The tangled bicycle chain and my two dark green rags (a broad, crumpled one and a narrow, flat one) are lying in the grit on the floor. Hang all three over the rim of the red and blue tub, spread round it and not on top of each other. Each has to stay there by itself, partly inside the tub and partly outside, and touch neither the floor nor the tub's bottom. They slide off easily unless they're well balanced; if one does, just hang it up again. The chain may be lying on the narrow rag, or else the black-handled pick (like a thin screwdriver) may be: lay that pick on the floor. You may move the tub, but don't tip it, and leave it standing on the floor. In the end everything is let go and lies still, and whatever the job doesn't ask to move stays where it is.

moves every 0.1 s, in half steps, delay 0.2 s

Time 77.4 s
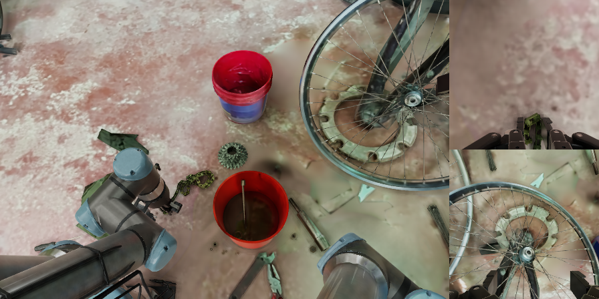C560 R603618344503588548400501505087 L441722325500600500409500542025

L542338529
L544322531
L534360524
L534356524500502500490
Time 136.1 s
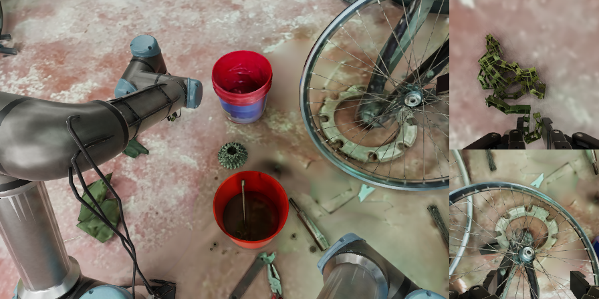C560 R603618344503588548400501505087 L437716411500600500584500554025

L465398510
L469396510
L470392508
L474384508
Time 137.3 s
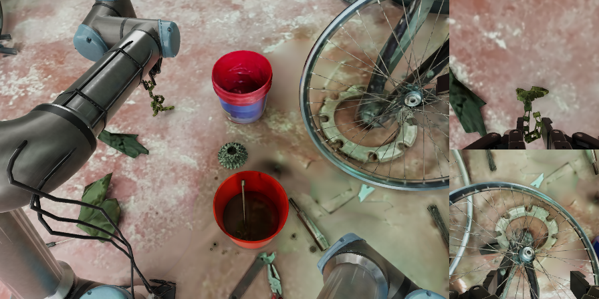C560 R603618344503588548400501505087 L429677414500600499584500554025

L534360506502478500490
L542360505500474500490
L546360505500472500490
L550362505500470500490
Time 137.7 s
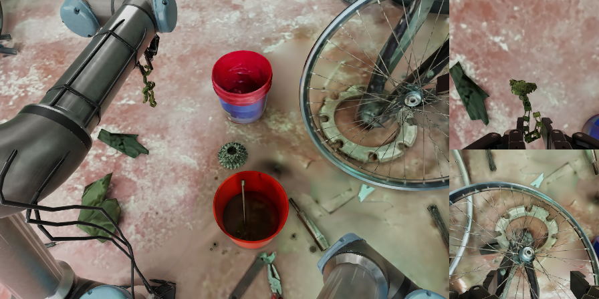C560 R603618344503588548400501505087 L432661415500600500581500559025

L552364504502468500490
L554368504502468500490
L556368504502468500490
L556368504502468500490
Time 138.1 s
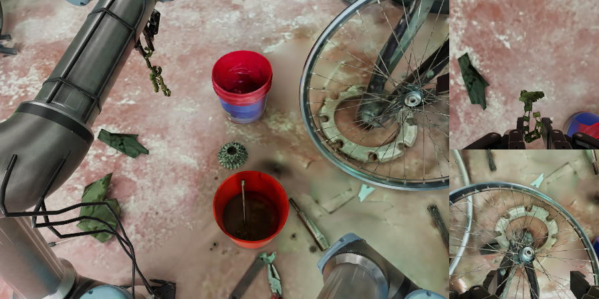C560 R603618344503588548400501505087 L438644415500600500573500568025

L556368504500470500490
L542398503500476500490
L528430500500484500490
L516460499500492500490
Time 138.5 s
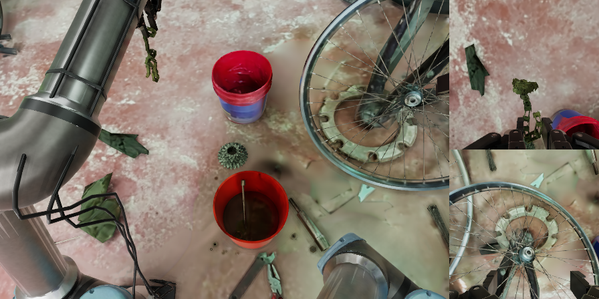C560 R603618344503588548400501505087 L445629416500600500563500577025

L508480499
L504490500
L502494500
L500496500
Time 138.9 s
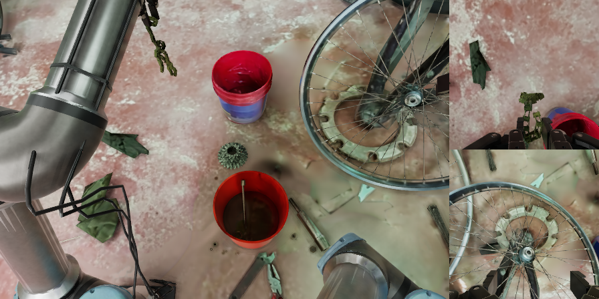C560 R603618344503588548400501505087 L447623416500600500559500580025

hold
hold
hold
hold
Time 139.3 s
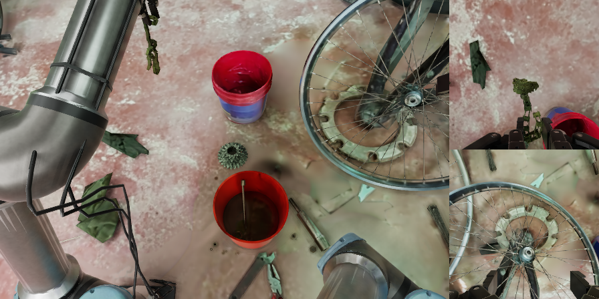C560 R603618344503588548400501505087 L447622416500600500559500581025

hold
hold
hold
hold
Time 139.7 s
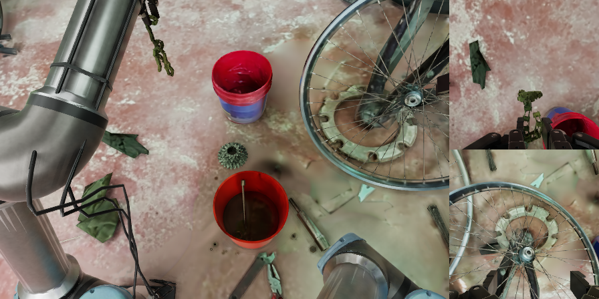C560 R603618344503588548400501505087 L447622416500600500559500581025

hold
hold
hold
hold
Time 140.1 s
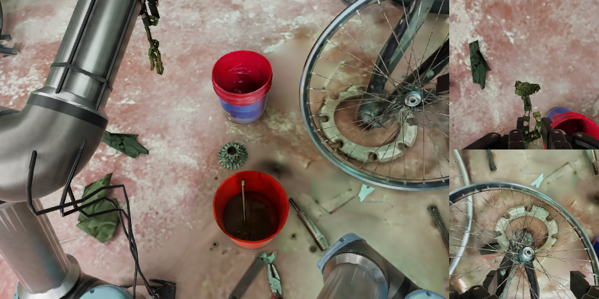C560 R603618344503588548400501505087 L447622416500600500559500580025

hold
hold
hold
hold
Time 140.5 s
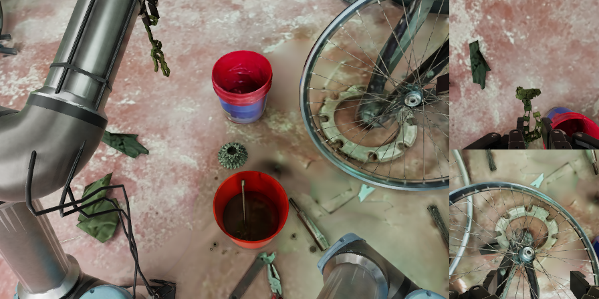C560 R603618344503588548400501505087 L447622416500600500559500580025

hold
hold
hold
hold
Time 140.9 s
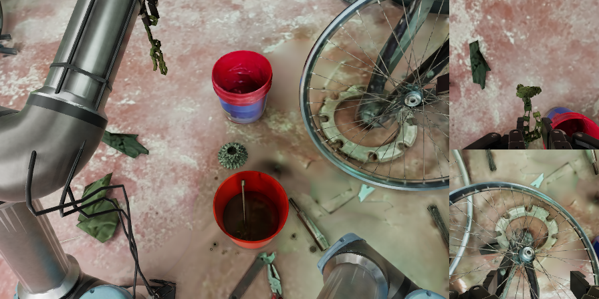C560 R603618344503588548400501505087 L447622416500600500559500580025

hold
hold
hold
hold
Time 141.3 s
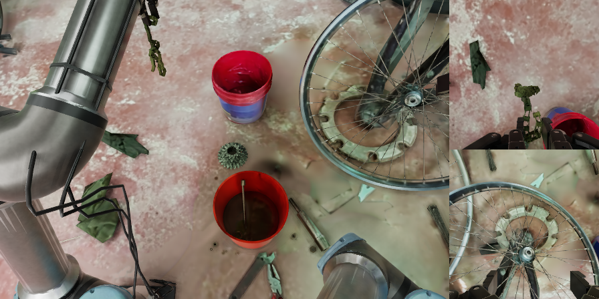C560 R603618344503588548400501505087 L447622416500600500559500581025

hold
hold
hold
hold
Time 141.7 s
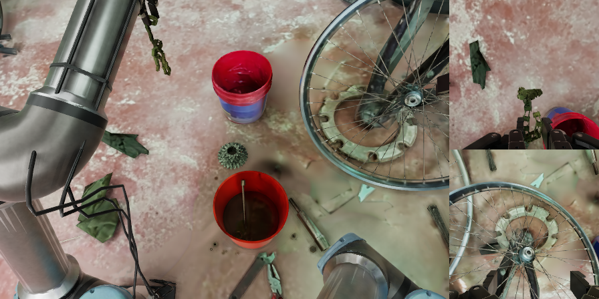C560 R603618344503588548400501505087 L447622416500600500559500581025

hold
hold
hold
hold
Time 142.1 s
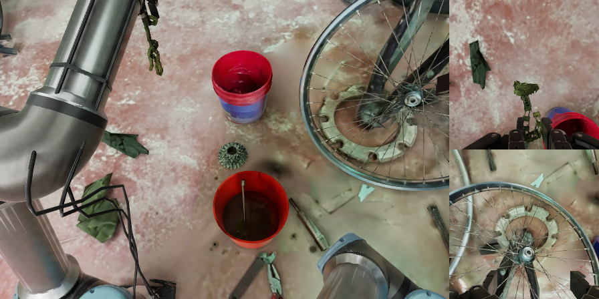C560 R603618344503588548400501505087 L447622416500600500559500581025

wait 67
L512500503500498496490
L524498504497496492490
L536498506497494490490
L545496507497494488490
L549496509495494486490
L543496507497496488490
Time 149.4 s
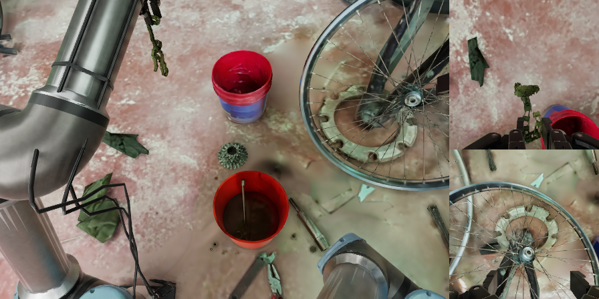C560 R603618344503588548400501505087 L449622416502600499558499581025

L543496507495496488490
L543496507495496488490
L547496507495494486490
L549496507495494486490
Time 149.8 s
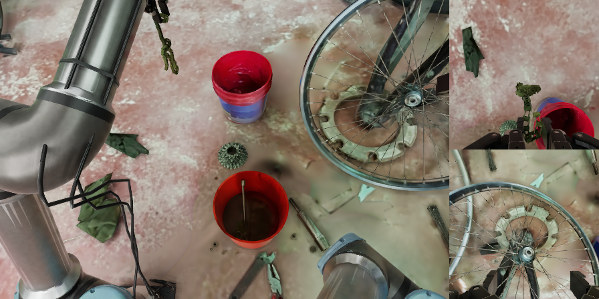C560 R603618344503588548400501505087 L455622417507600498556498583025

L551496509495494486490
L543496507497494488490
L543496507497496488490
L543496507497496488490
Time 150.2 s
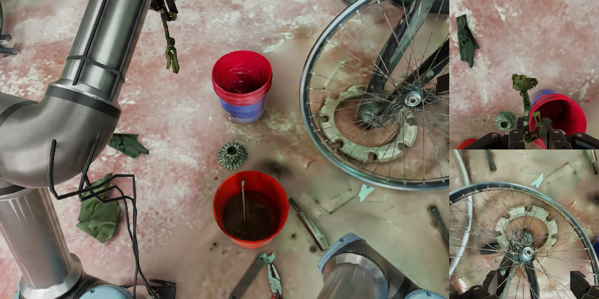C560 R603618344503588548400501505087 L460621418513599496554497584025

L547496507497494486490
L549496509495494486490
L551496509495494484490
L543496507497496488490
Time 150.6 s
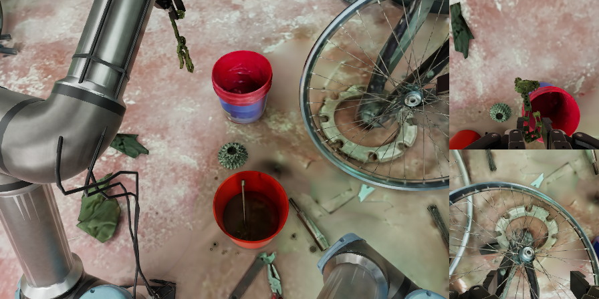C560 R603618344503588548400501505087 L465621419518598494552495585025

L543496507495496488490
L545496507497496488490
L547496507495494486490
L549496507495494486490
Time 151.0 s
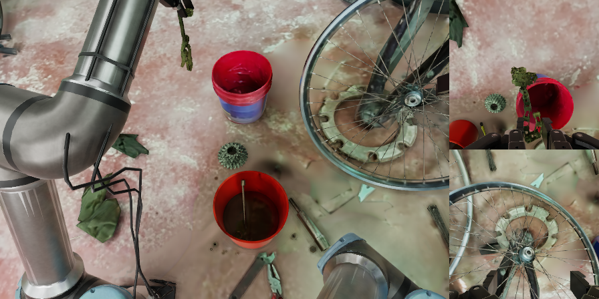C560 R603618344503588548400501505087 L471621420523597493550494586025

L551496509495494484490
L543496507497494488490
L543496507497494488490
L545496507497494488490
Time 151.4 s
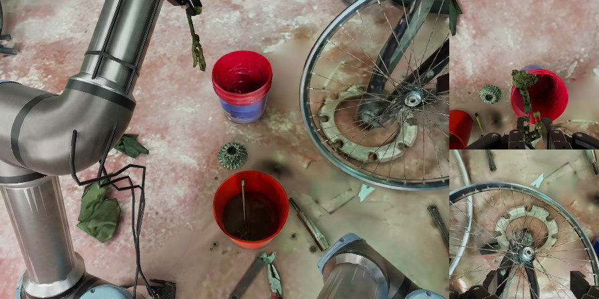C560 R603618344503588548400501505087 L476621421529595492548493588025

L547496509497494486490
L551496509495494486490
L551496509495494484490
L543496507495496488490
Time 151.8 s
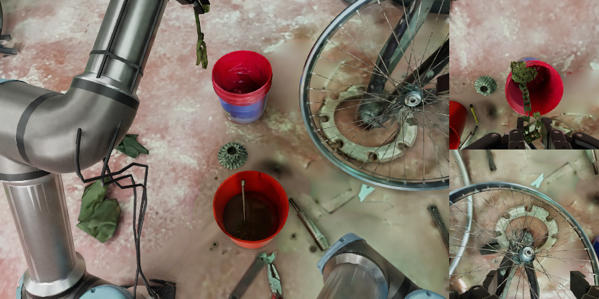C560 R603618344503588548400501505087 L481620422534594491545492589025

L541502507495496486490
L541508509495494484490
L543512509495494482490
L545518511495492482490
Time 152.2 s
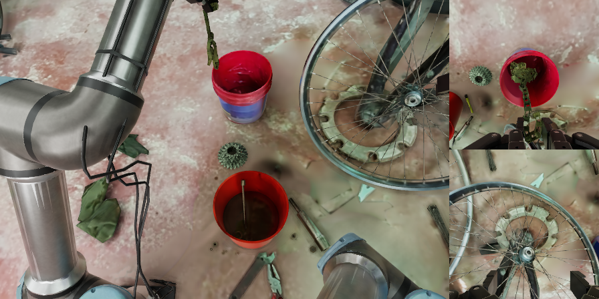C560 R603618344503588548400501505087 L486620423539591490543492590025

L543520509495492482490
L533526510495494486490
L523534508497496490490
L513538507500498494490
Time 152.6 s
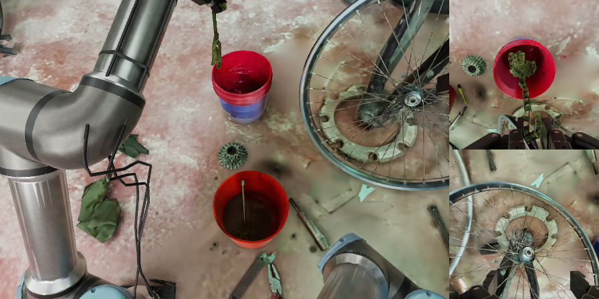C560 R603618344503588548400501505087 L492622424546588489540491591025

L506542506
L504536504
L498536504
L496534502
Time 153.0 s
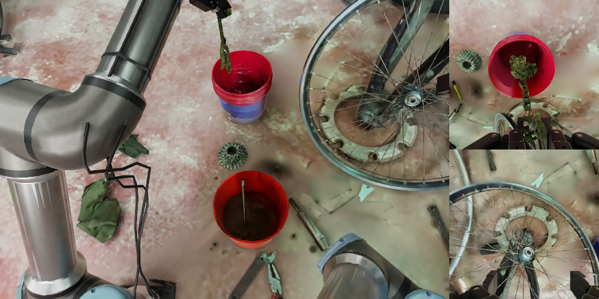C560 R603618344503588548400501505087 L494627425549587489538491592025

L492534503
L490532503
L490528503
L490526503
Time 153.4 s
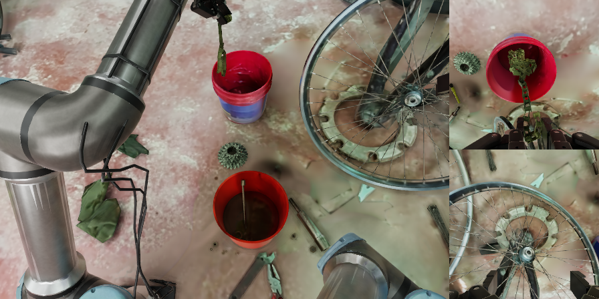C560 R603618344503588548400501505087 L494632425549587489538490592025

L492520501
L492518501
L494516500
L494514500
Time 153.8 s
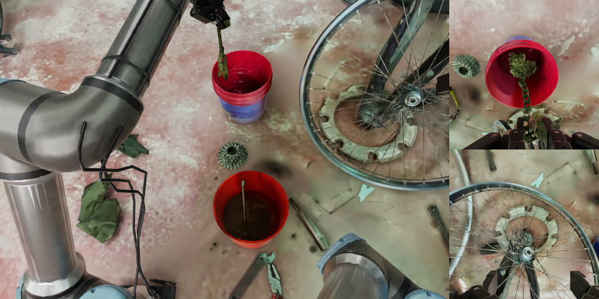C560 R603618344503588548400501505087 L493636426549587489538490592025

L494514500
L494512500
L494510500
L494508500
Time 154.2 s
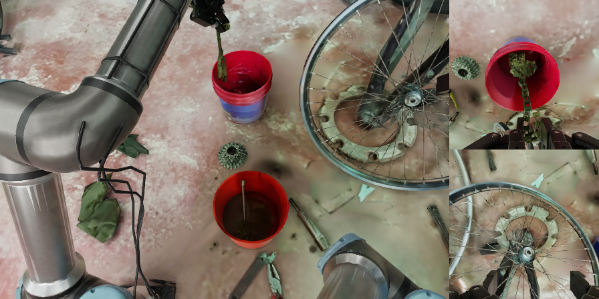C560 R603618344503588548400501505087 L492639426549587489538490592025

L496506500
L496506500
L496504500
L496504500
